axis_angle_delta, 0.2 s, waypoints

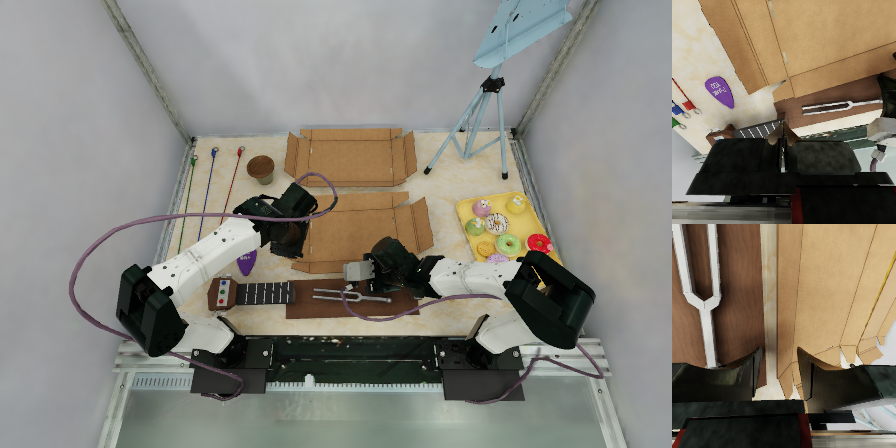R 221 -82 33, 40 44 -80, 88 5 47, 54. L 219 146 144, 32 -9 -94, -26 -97 0, 0. Camera -162 0 960, 50 4 -87, 1 -100 -4

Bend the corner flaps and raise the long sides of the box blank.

right position: 0.2 0.0 -0.4; rotation: 0.47 0.67 -0.58 0.5; gripper: 3.7
left position: 0.0 0.0 -0.1; rotation: 0.08 0.11 0.99 0.3
